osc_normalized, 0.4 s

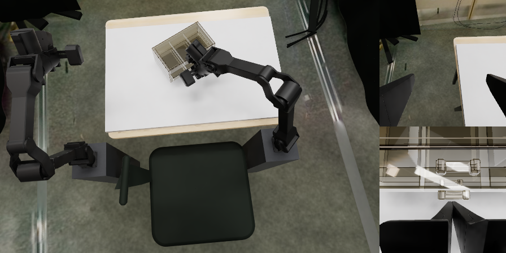R 338 -81 57, 38 22 -90, 50 -86 0, 0. L 347 399 266, 75 -1 -66, -2 -100 -1, 86. Camera -163 -15 1014, 26 -1 -97, -8 -100 -1

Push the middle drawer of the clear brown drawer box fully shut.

[0.052, 0.021, -0.004, 0.000, 0.000, 0.000, 1.00, 0.000, 0.000, 0.000, 0.000, 0.000, 0.000, -1.00]
